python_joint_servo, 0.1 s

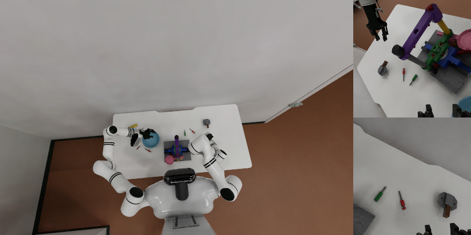R joints 115 109 -77 127 163 68 201, 364 -237 176, 60 4 -80, 42 -86 28, 34. L joints -42 -76 103 52 -106 -85 142, 398 173 244, 7 -67 -74, -55 59 -59, 38. Camera 74 11 1396, 36 -2 -93, -10 -100 -1
right.servo_j([2.008, 1.902, -1.341, 2.215, 2.853, 1.192, 3.508])
right.gripper.move(0.034)
left.servo_j([-0.735, -1.329, 1.792, 0.914, -1.857, -1.484, 2.481])
left.gripper.move(0.038)

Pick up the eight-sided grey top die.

right.servo_j([1.764, 1.921, -1.318, 2.134, 2.982, 1.376, 3.459])
left.gripper.move(0.039)
